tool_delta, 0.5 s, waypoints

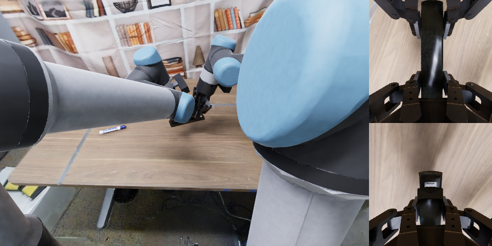R 44 502 543, -29 95 -10, 31 0 -95, 31. L -32 504 517, 29 95 10, 32 0 -95, 31. Camera 633, -1 73 69, 100 1 0

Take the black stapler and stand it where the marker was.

R499500500500500500469 L501500484500500500554
